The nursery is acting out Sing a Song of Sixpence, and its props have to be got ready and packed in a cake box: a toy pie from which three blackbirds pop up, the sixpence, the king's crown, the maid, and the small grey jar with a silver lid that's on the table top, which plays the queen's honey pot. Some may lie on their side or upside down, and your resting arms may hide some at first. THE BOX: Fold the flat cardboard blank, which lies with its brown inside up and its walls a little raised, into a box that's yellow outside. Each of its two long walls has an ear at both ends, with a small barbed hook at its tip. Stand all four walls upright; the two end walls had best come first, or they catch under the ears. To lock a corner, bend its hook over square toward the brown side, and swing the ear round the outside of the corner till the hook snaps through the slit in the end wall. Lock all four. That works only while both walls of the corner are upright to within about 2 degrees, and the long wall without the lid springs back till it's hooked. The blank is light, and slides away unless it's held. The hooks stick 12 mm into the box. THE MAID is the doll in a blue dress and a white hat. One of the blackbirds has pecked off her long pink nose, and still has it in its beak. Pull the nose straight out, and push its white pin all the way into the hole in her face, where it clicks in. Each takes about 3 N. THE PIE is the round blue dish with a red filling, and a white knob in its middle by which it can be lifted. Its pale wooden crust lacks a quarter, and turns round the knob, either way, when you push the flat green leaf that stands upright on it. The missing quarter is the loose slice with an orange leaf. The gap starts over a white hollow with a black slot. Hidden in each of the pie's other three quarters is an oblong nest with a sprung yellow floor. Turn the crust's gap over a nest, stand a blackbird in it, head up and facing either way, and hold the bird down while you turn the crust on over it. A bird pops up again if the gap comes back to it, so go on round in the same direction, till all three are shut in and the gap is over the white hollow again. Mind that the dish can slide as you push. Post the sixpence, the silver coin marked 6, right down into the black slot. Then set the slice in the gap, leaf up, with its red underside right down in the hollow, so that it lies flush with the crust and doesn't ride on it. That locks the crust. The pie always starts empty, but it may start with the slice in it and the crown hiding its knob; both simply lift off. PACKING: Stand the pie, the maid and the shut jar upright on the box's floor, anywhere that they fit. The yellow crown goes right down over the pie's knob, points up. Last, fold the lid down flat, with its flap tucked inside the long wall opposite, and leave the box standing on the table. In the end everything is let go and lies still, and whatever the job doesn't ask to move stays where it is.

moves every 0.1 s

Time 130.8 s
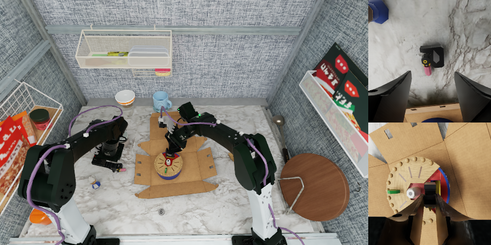C550 R485678359427568496519526595016 L423688349462592502504500600064

R499513501
R500513500
R500513500
R500512499
R501511500
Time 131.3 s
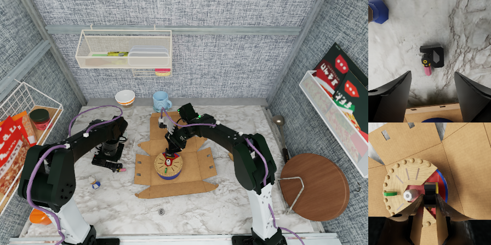C550 R484679360426567497519525595016 L423688349462592502504500600064

R502512500
R502512501
R503512503
R503512504
R503510505500500500490
